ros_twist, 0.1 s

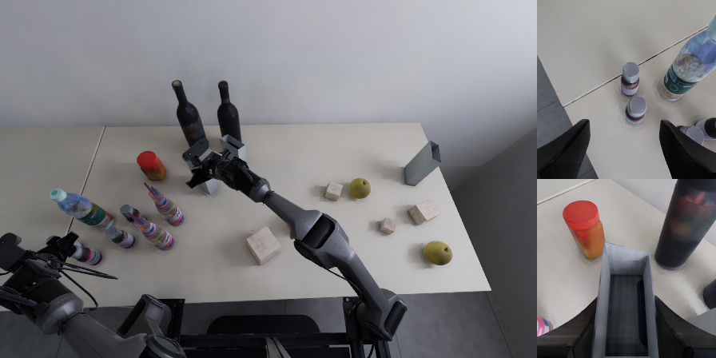R 431 208 166, 50 58 -64, 76 -65 0, 39. L 124 515 237, 34 55 -76, 85 -52 0, 64. Camera -3 9 861, 48 -3 -88, -1 -100 2

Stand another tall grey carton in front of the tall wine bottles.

right_twist: {linear: {x: 0.006, y: 0.015, z: -0.065}, angular: {x: 0.00, y: 0.00, z: 0.00}}
right_gripper: {position: 0.034}
left_twist: {linear: {x: 0.000, y: 0.000, z: 0.000}, angular: {x: 0.00, y: 0.00, z: 0.00}}
left_gripper: {position: 0.065}
